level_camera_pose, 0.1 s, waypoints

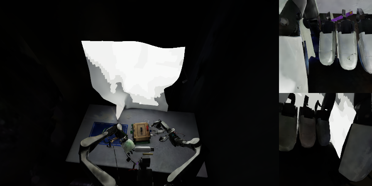R 127 1086 482, -95 -29 -9, 9 3 -100, 38, tips 43 104 70, 46 40 77, 26 76 6, 41 75 -7, 54 72 -21. L -108 1159 322, -44 83 -36, 72 8 -69, 4, tips 45 -85 64, 44 -55 66, 25 -71 7, 30 -78 -18, 50 -69 -22. Camera 1209, 0 77 64, 100 -1 0
R532772371405471491509503400038t500500500i500500500m500500500r500500500l500500500 L473790331456583464572508431004t500500500i500500500m500500500r500500500l500500500

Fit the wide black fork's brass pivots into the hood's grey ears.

R532771371405471491509503400043t500499500i500501500 L473787331457583465572508431000
